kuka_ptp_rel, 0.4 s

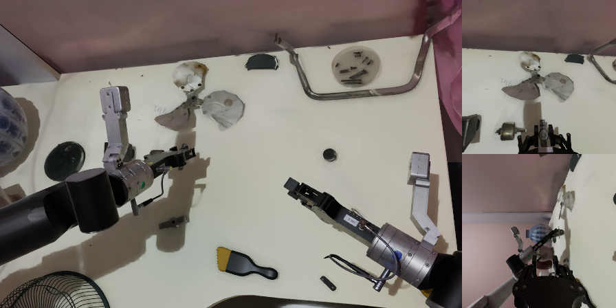R joints 15 68 -69 -102 128 9 42, 331 -104 127, 49 87 1, 0 1 -100, 32. L joints -35 49 68 -116 -96 12 63, 425 158 61, 64 -6 -76, 4 -99 11, 20. Camera 156 -195 700, 36 32 -87, 13 -95 -29

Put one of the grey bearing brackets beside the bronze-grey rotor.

R: PTP_REL {A1 0.00, A2 -0.13, A3 0.00, A4 0.13, A5 -0.02, A6 0.00, A7 0.00}
L: PTP_REL {A1 1.51, A2 -4.70, A3 3.06, A4 7.02, A5 5.85, A6 -0.01, A7 0.08}
L: GRIP(0.0)
